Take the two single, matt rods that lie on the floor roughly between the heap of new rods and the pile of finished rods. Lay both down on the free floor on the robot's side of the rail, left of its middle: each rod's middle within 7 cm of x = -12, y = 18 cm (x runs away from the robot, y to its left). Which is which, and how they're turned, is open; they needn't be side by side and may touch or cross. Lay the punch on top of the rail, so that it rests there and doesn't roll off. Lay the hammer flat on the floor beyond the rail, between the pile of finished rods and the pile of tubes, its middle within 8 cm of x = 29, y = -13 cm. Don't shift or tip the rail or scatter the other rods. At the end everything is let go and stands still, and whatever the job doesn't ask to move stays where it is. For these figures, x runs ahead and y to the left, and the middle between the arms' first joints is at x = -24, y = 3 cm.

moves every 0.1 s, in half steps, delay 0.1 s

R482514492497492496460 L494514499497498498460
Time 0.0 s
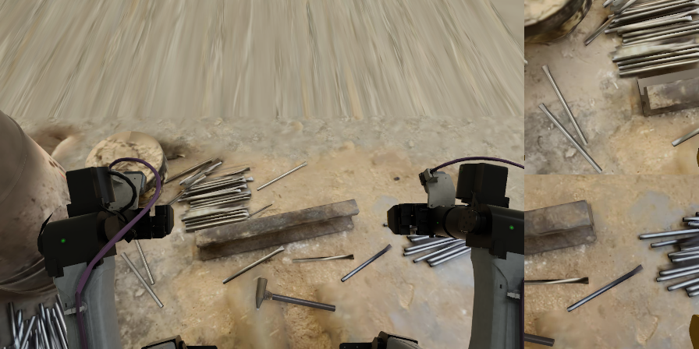C560 R592658316495590543600503505093 L439655313500588548600497504093

R463528484496484491460 L488526500495494497460
R427550467492466482474 L477552501489490496466
R403556453493454476494 L466568504485484494486
R389558445493444471500 L450584507480476491493
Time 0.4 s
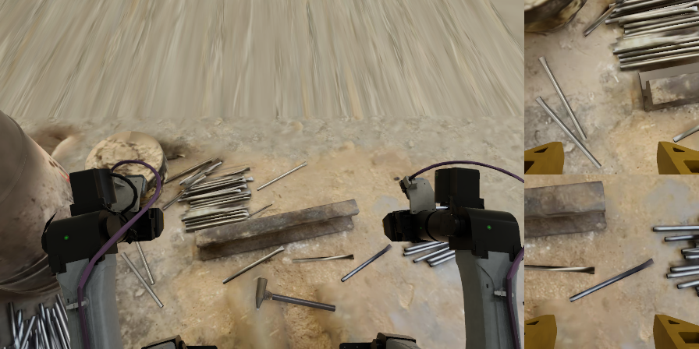C560 R583666313494593537598500518050 L438660312501590543600496506045

R387560444494442469500 L441594511476470489500
R386562446491444470500 L431602512474464490500
R386560446491444470500 L428602510472462493500
R385558448492444473500 L427600508471460495500
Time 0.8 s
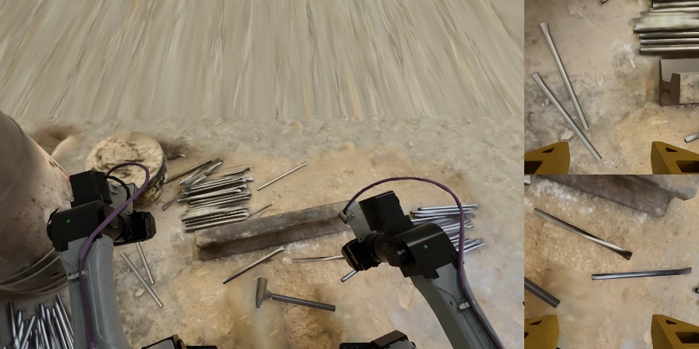C560 R558678302495596527580488559049 L428678312501596527597492523041

R384564449489444474500 L426600505471460498500
R384572449486444476500 L433608502473462499500
R382574449485442478500 L438612500475466500500
R386584450486444481500 L453608499480472503500
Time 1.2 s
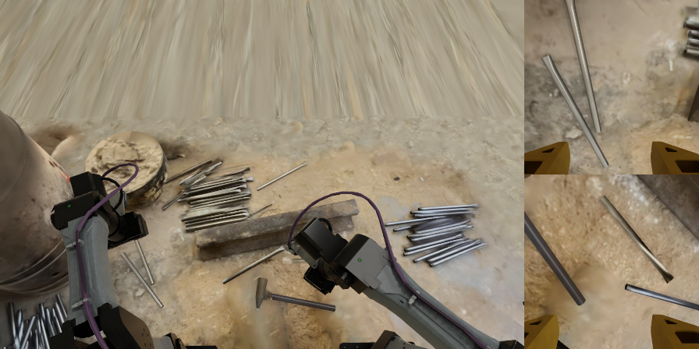C560 R536689292499598517552486584049 L419695313501599512591495540041

R387592451486442483500 L463600500486478504500
R409598461488450489500 L473584499493484505500
R429602467488458493500 L478570502495488504500
R458590477490472497500 L481556501498490503500
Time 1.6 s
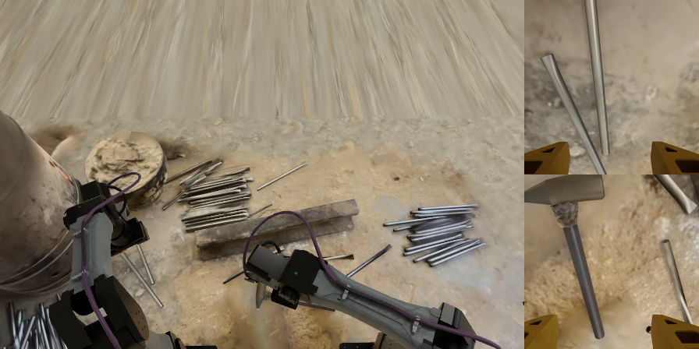C560 R520705286503599512526487596049 L416709313499600506588498547041

R471576482494482499500 L487548499498492503500
R482556488495488502500 L489540496496492503500
R488544489495492502500 L490536494496494503500
R494528490496494500500 L492528493496494500500
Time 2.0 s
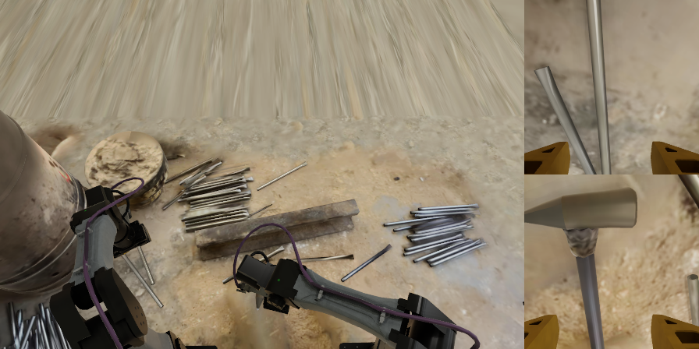C560 R517715286502599512521488597049 L414714314498600507588498548041

R500518488494494499500 L494520490496494500500
R502512488493494496500 L494514490496494500500
R506510485493494496500 L495512488494494499500
R509510484492496493500 L496512486494494499500
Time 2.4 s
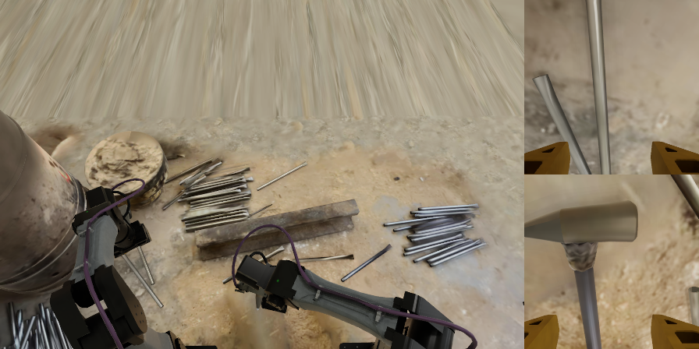C560 R515716286500599513520488597049 L414715315498600508588498548041

R509510484492496493500 L497512485494496499500
R509510484492496493500 L498510487494496499500
R508506486494496494500 L500508491494498499500
R509502489496498495500 L501504494
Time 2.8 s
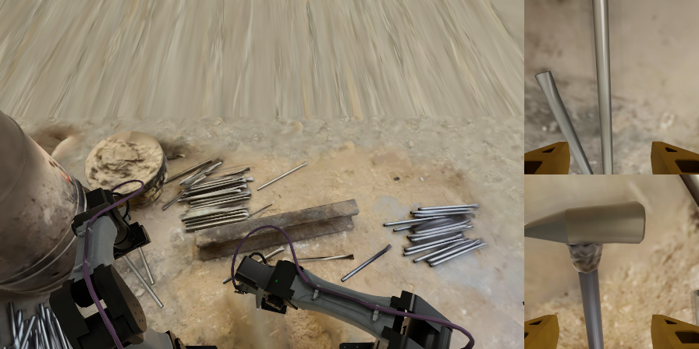C560 R515717285501599511518489598049 L414717314498600506587499550041

R510502494
R509502496
R508500498
R505500498
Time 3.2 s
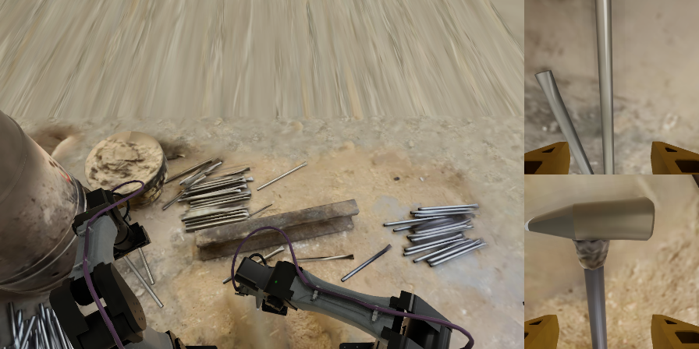C560 R516717284502600509518490598049 L413717314498600506587499550041

hold
hold
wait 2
R500518500 L498516499
R501538498500498500500 L495534497
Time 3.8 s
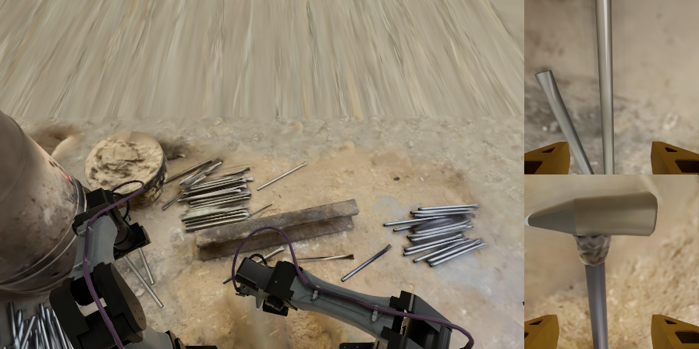C560 R517717284503600509518491598049 L413717314498600505587499550041

R498552499 L495552497
R486554504503498506500 L494564499
R476544510506498510500 L493558505
R473538512507498513500 L491548511507502504500
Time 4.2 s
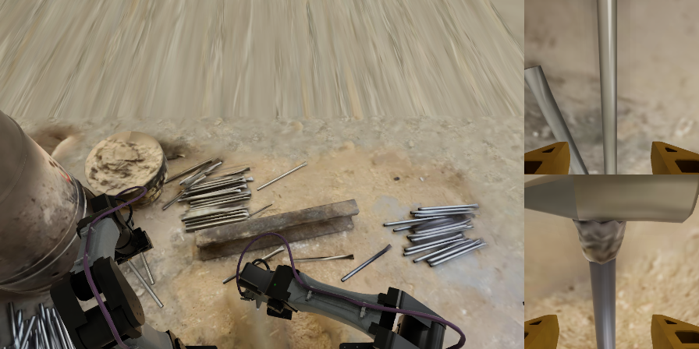C560 R520726282508599506517492598049 L414725311500600502586499551041

R472530514507498513500 L491538513507502504500
R473526512505498512500 L491532513507502504500
R475520512506498510500 L491528511505502503500
R476516510506498510500 L493526508
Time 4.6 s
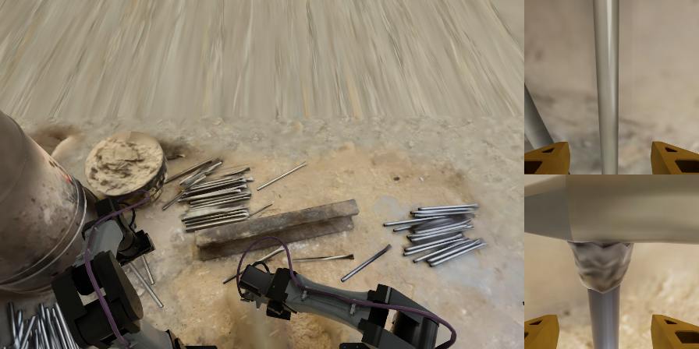C560 R519731282506600507517492598049 L414729312499600503586499551041

R479510509504498509500 L494520506
R479504509504498509500 L495514504
R479502509505498507500 L496510503
R482502508505498507500 L496510503
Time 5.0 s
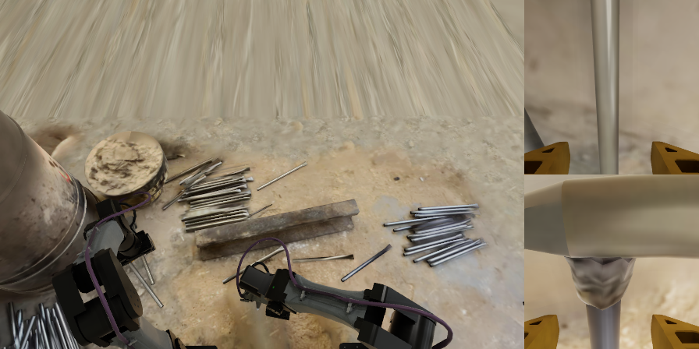C560 R519732283506600508516492598049 L413731313498600504586499551041

R482500508503500506500 L497510501
R484500509503500506500 L497510501
R485500506503500506500 L499508502
R487498507503500506500 L499504502
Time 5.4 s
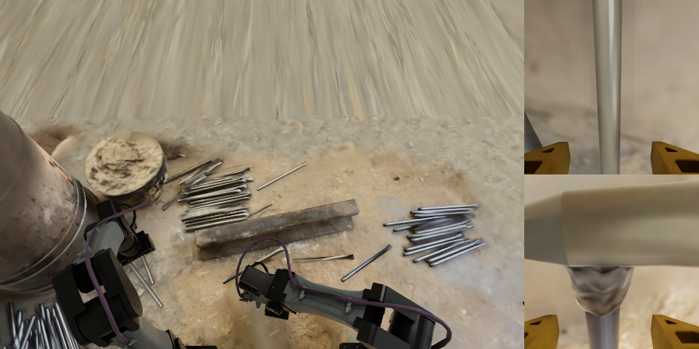C560 R518732283504600508516491598049 L413732312498600504586499551041

R491498504
R496498503
hold
hold
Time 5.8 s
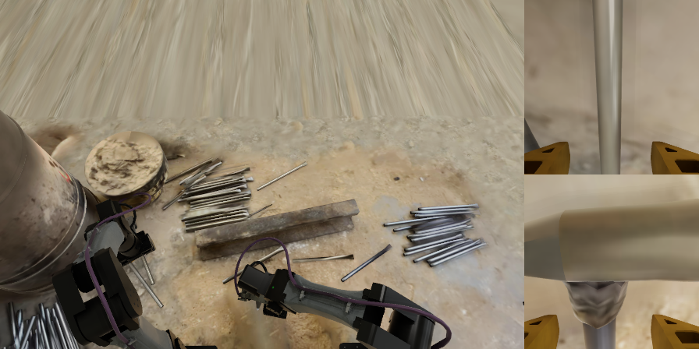C560 R517732284502600509517490598049 L413732313498600505586499551041

hold
R501498498500500500460 L501500498500500500460
R502500497501500498460 L501500498500500500460
R502502497500500500472 L500500500500500500482
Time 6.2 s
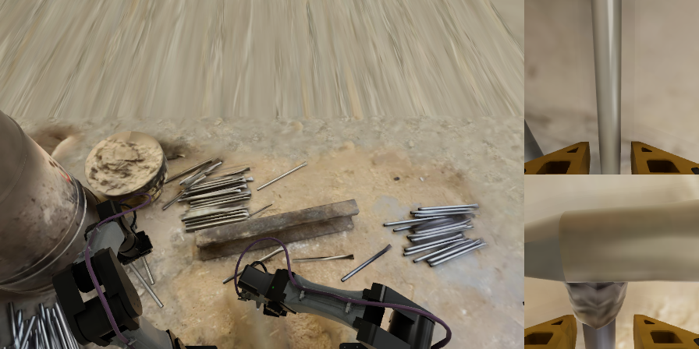C560 R516732283502600509516491598017 L413732313498600505586499550011

R502502497501500498484 L500500500500500500491
R502502497501500498484 L500500500500500500491
R501502498501500498484 L500500500500500500491
R501474498 L500482500
R501444498 L500462500
R501396503 L504424500500504500491
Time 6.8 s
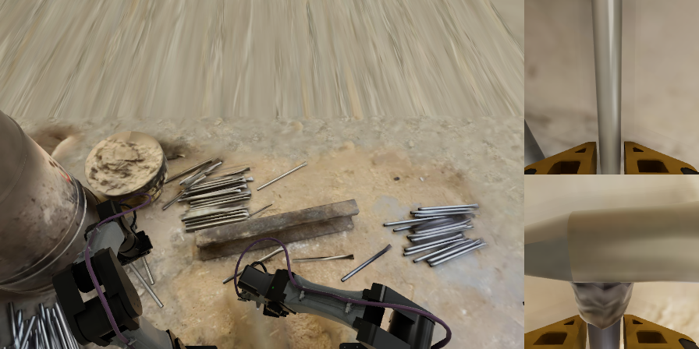C560 R517732283502600508516491598017 L413732313498600505586499550011

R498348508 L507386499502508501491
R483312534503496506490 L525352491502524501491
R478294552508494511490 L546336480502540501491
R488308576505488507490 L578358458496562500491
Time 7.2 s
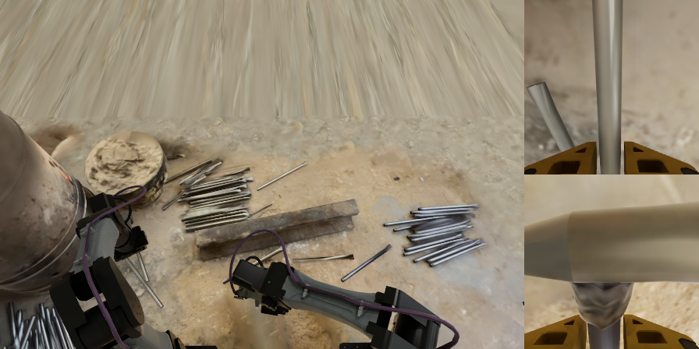C560 R512714285503600508513492599016 L413717313497600507590500544011

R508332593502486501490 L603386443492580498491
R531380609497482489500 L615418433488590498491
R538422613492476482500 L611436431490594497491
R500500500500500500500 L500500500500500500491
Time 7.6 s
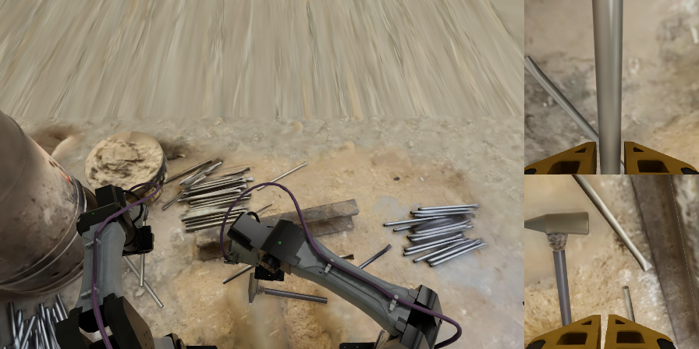C560 R509690302494599514510487599000 L425704309498600507599502510011

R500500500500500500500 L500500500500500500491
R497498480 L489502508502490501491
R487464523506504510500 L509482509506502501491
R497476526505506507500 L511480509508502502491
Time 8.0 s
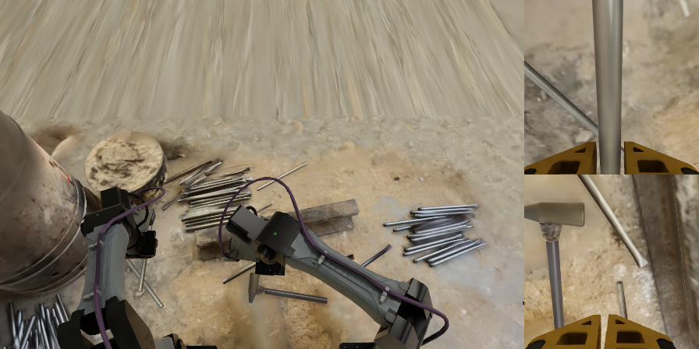C560 R509691303496599512506488599000 L426705307498600504600501504011

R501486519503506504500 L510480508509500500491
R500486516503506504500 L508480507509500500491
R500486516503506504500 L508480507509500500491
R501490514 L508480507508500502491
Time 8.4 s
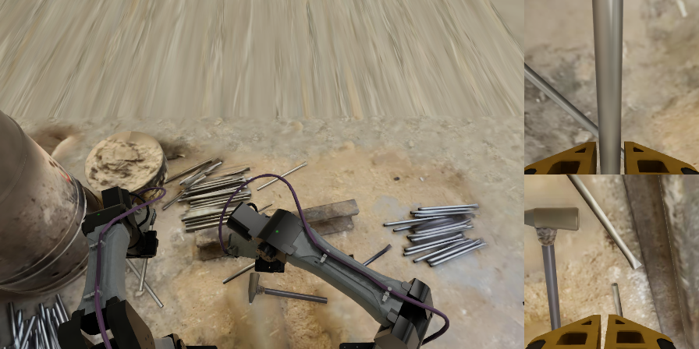C560 R509689304495599513508487599000 L427705307498600504600502504011

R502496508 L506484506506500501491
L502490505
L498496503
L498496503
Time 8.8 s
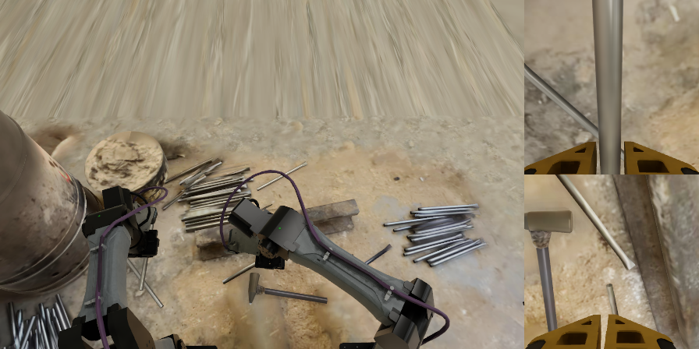C560 R509689305494599514509486599000 L427703308497600507600503503011

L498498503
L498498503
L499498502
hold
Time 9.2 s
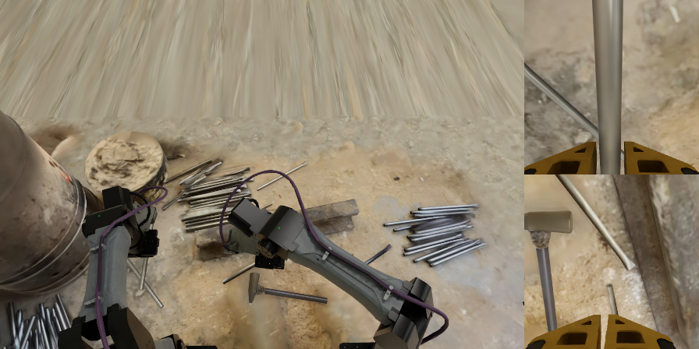C560 R509689305495599514509487599000 L427703308497600507600503504011

hold
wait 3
R500518491500500500540
R502538483498500499540
R507580458497502496533
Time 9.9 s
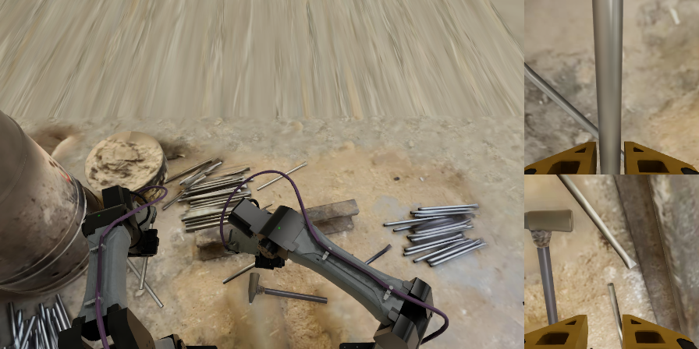C560 R509690305496599513510487599027 L427703308497600507600503504011

R507608438497502496509
R499606427500502500505
R489588430506502506500
R480570453509504512500
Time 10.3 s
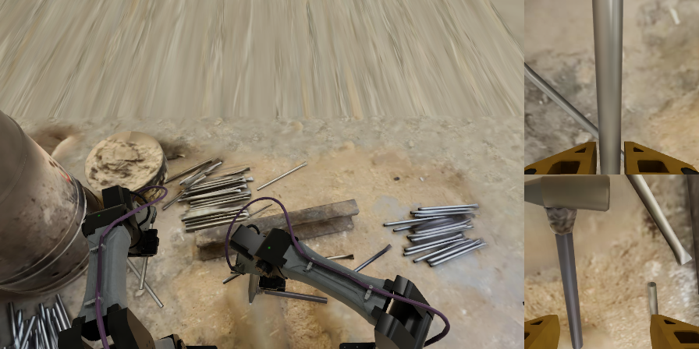C560 R514711292507600505510494599048 L427703308497600507600503504011

R482564467510504515500
R482556483510504515500
R484552491509502512500
R483544498508500511500
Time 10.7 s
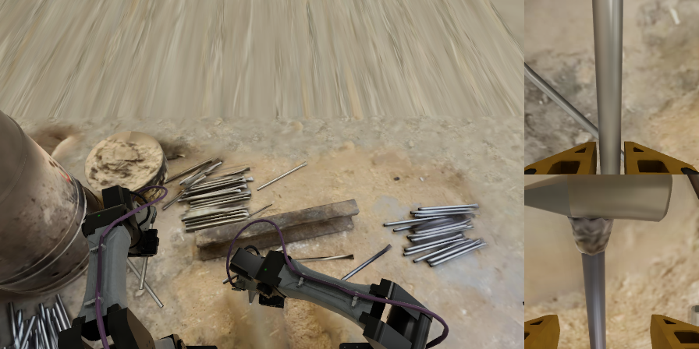C560 R514722288506600506513493599048 L427703308497600507600503504011

R485544498507500508500
R490544497506498506500
R494544494
R497538494
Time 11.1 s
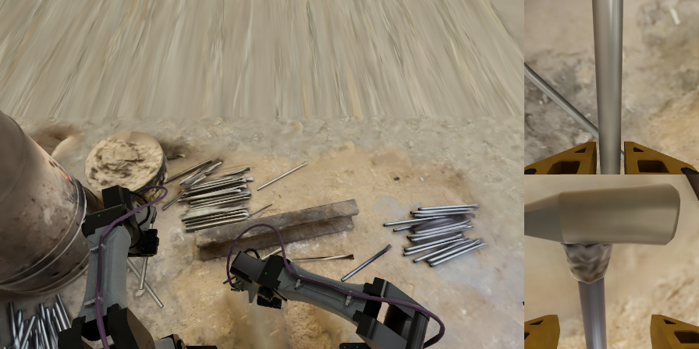C560 R513726288503600507514492599048 L427703308497600507600503504011

R497534494
R499532493
R500530491
R500524491
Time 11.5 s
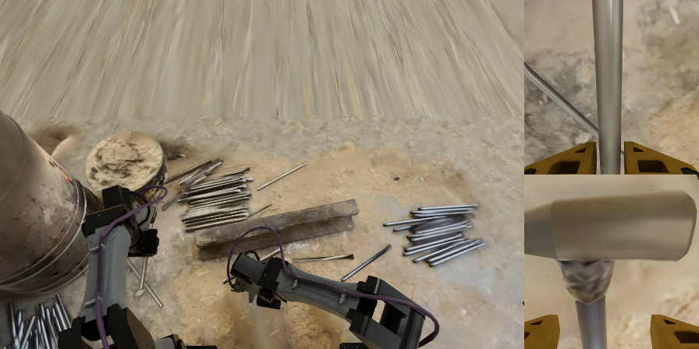C560 R512730288502600508514492599048 L427703308497600507600503504011

R502518492
R502514492
R505514491
R505514491
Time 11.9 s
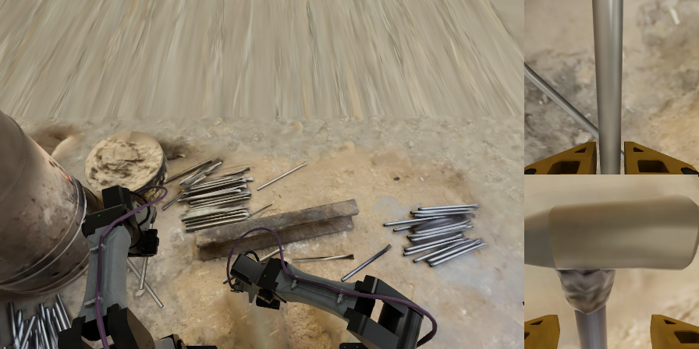C560 R512730289501600508514492599048 L427703308497600507600503504011

R505514491
R504510493
R501506498
hold
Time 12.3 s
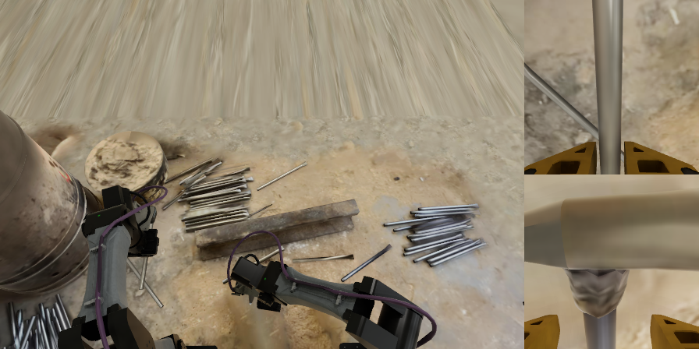C560 R512732287502600509513491599048 L427703308497600507600503504011

hold
hold
hold
hold
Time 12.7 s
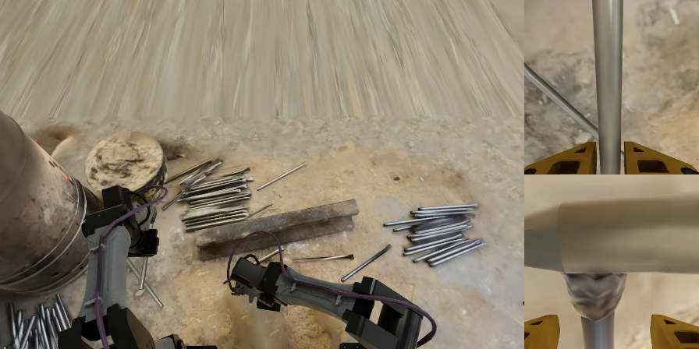C560 R512732288502600510513490599048 L427703308497600507600503504011

R502500497498500499460
R502502497498500499460
R502502497498500499473
R502502497498500499485
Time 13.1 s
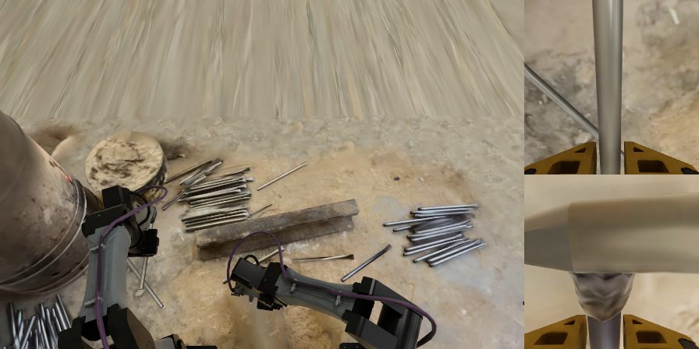C560 R512732287502600509512490599017 L427703308497600507600503504011

R502502497498500499484
R502502497498500499484
R502474497
R502446497
R502400497
R501352498
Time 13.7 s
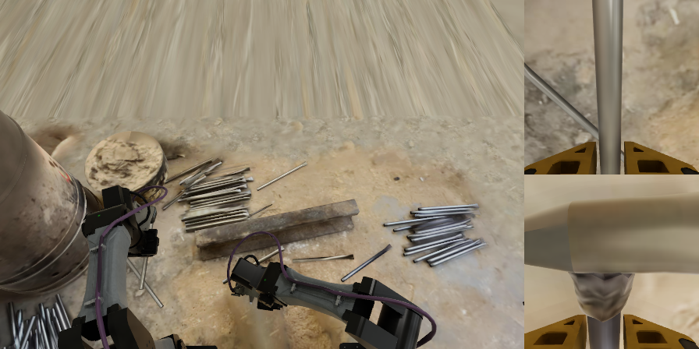C560 R514731287505600508512492599017 L427703308497600507600503504011

R488310509503500506490
R480284516506498515490
R485280528506496515490
R499292538504494509490
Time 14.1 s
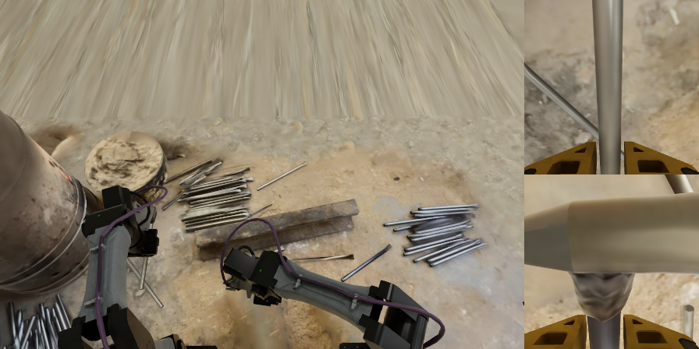C560 R509710289504600508512491599017 L427703308497600507600503504011

R512322561502488505490
R521352590499484502490
R529398617502476501490 L513498493498512499491
R531426629507470504490 L527494485497524501491
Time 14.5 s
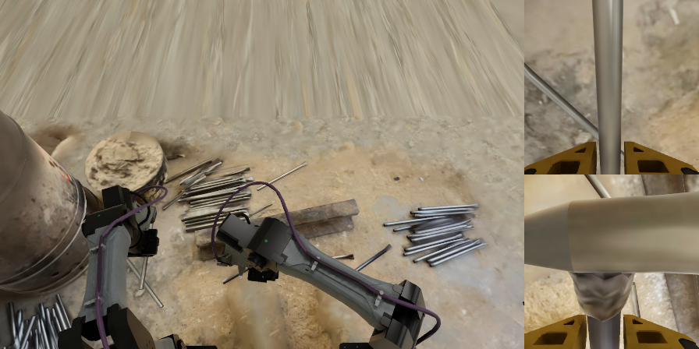C560 R507688303500599510509490599017 L427703308497600507600502504011

R537442632510464508490 L553492470496548500491
R533440635514462512490 L578488454496570500491
R534446640517460514490 L594486438493586501491
R536450641520458513490 L600488432493594501491
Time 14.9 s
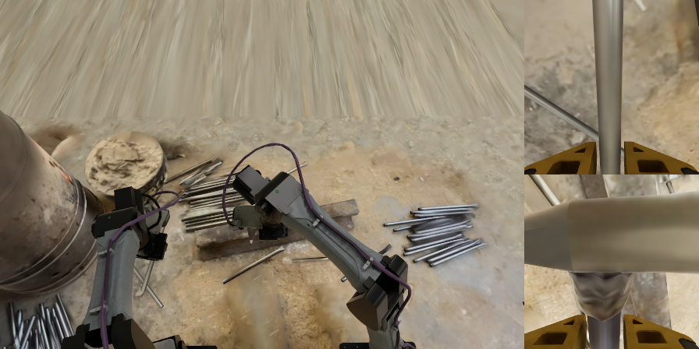C560 R513688326500599512498488599017 L437701305499600507597503476011

R547460638521458512490 L601494430491598500491
R552466636522458510490 L600500427492598498491
R563474631524460511490 L598506426492598498491
R564478632528460511490 L595512427492598498491
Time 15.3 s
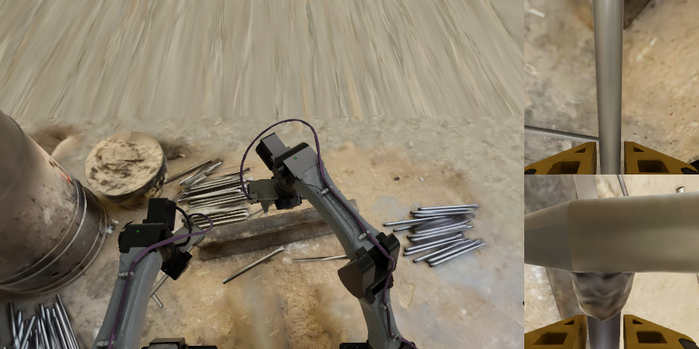C560 R523692347499599513483487598017 L454700297501600505573503432011

R569488623528462511490 L595524427493596496491
R565494627530462512490 L594534429493596496491
R558514619526466510490 L586562436496590495491
R556532609520468509490 L580582446500582496491
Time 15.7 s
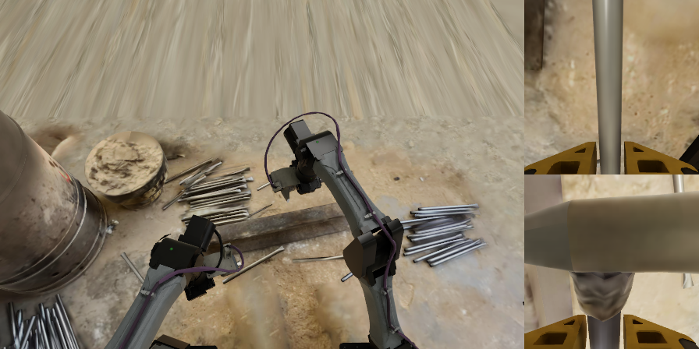C560 R538703361500599513471488595017 L470704285504600499530498405011

R542550589514472508490 L558596470504558493491
R530558574510476508490 L542594494509540491491
R511546559509482509490 L529584514510522490491
R497534546509486509490 L522574519511514492491
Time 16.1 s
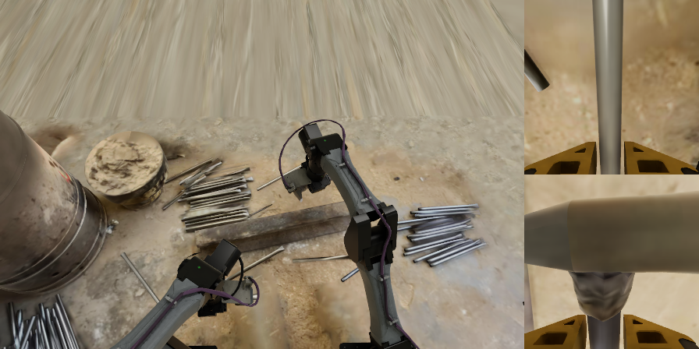C560 R546723368502600506462496592017 L475719279503600495507495400011

R490512543511490513490 L520560518511510492491
R489492540514492512490 L518550517508508493491
R488476542516494513490 L514542512507506495491
R493482537515496510490 L511536509506506494491
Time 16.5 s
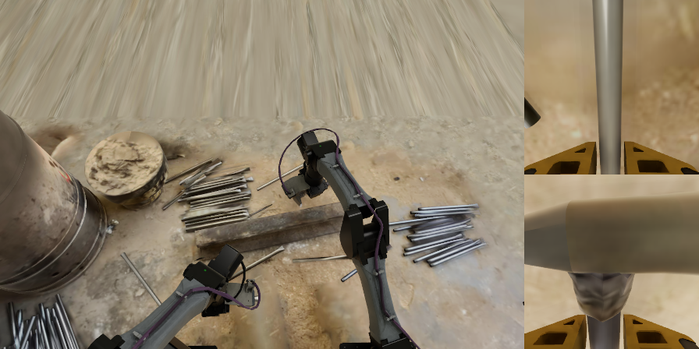C560 R546732369501600503459498591017 L477727281504600497505497400011

R495486534513498509490 L509530505505506496491
R497490530511498509490 L507528504505506496491
R500490525510498508490 L505522503502504497491
R501488523508498507490 L504516500
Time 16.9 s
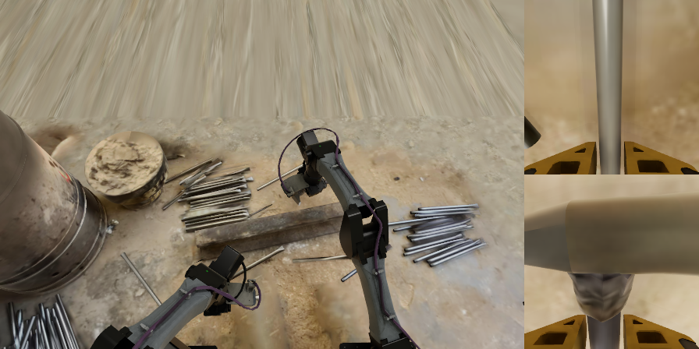C560 R545732370500600505459495591017 L477730281505600499505499400011

R502488522508498507490 L504512500
R503488520506498506490 L504510497
R502488522506498506490 L502510497
R502488522506498506490 L502510497
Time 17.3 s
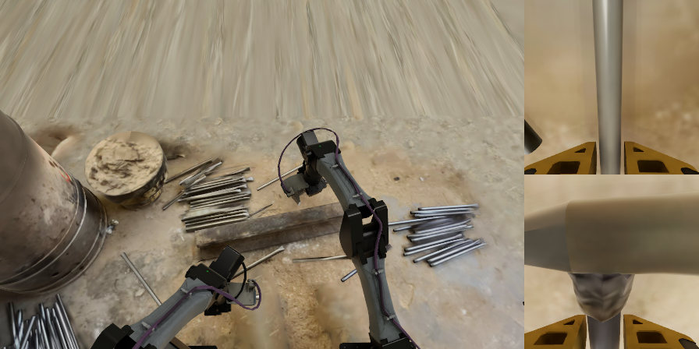C560 R544732371500600505459495591017 L478730282506600499505499400011

R502488517506498506490 L502508497
R501488510504498505490 L502506497
R501488507
R500488504
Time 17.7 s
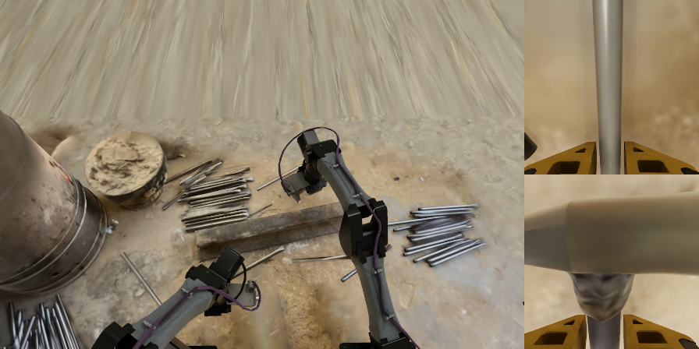C560 R545732372499600507458494591017 L478731281507600499503499400011

R500488504
R496488503
R495488502
R492490498
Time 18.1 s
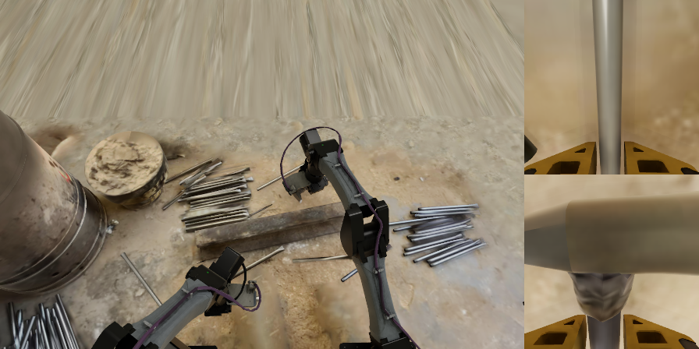C560 R546732373498600507458493591017 L478731281507600499503499400011

R492490498
R492490498501500503520 L498500499500500500523
R493490496501500503520 L498500499500500500523
R495490497501500503517 L498500499500500500517
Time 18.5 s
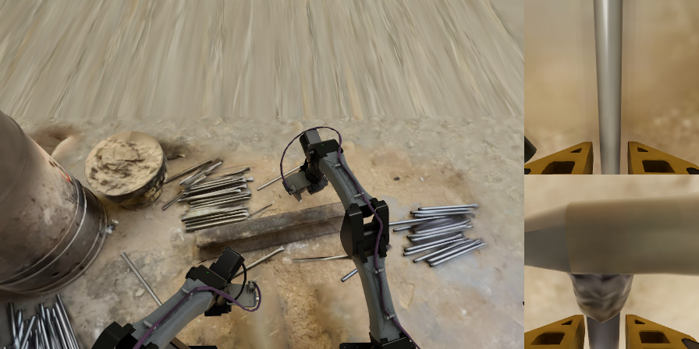C560 R545732374496600508458491590035 L478731281507600499503499400032

R500494496
R504502493
R505510491496500495500
R505500491496500495500 L499474502
